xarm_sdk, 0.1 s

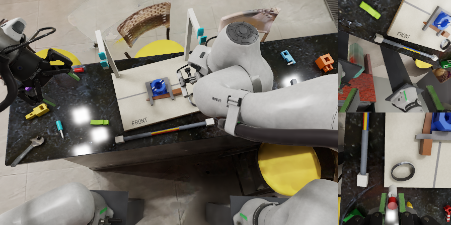R 410 -95 158, 2 11 -99, 94 34 5, 14. L 335 309 311, -11 -44 -89, 71 -67 24, 85. Camera 75 5 917, 32 2 -95, 4 -100 -1
right.set_servo_cartesian([409.5, -95.0, 157.6, 176.9, -5.5, 109.9])
right.set_gripper_position(136)
left.set_servo_cartesian([335.4, 308.5, 311.1, 165.2, 22.5, 41.0])
left.set_gripper_position(843)

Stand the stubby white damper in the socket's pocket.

right.set_servo_cartesian([424.0, -50.3, 157.9, 178.3, -3.8, 109.4])
right.set_gripper_position(0)
left.set_servo_cartesian([320.1, 316.0, 322.7, 165.1, 21.9, 36.9])
left.set_gripper_position(844)
